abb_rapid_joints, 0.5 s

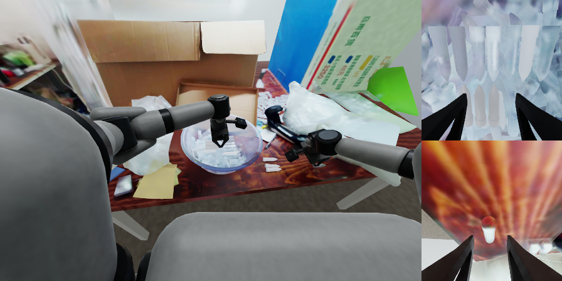R joints -29 67 -49 -110 -49 35 -79, 455 -395 39, 0 -44 -90, 100 3 -2, 36. L joints -51 22 -61 -96 -17 62 -71, 520 20 97, 1 -9 -100, -100 -7 -1, 52. Torso joints 559. Base. Camera 63 59 572, 70 0 -72, 0 -100 0
T_ROB_R: MoveAbsJ [-28.7,67.2,-48.7,-109.9,-48.6,35.0,-79.1], vmax, fine, tool0;
T_ROB_R: g_MoveTo 36.1;
T_ROB_L: MoveAbsJ [-51.2,22.0,-61.1,-95.8,-16.6,62.0,-71.2], vmax, fine, tool0;
T_ROB_L: g_MoveTo 52.4;
Set_torso [558.7];
Set_base [0.0,0.0,0.0];

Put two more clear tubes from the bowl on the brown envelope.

T_ROB_R: MoveAbsJ [-28.4,67.2,-47.3,-108.1,-47.5,33.0,-77.2], vmax, fine, tool0;
T_ROB_R: g_MoveTo 37.4;
T_ROB_L: MoveAbsJ [-49.0,20.8,-61.3,-94.5,-17.4,61.5,-69.5], vmax, fine, tool0;
T_ROB_L: g_MoveTo 53.4;
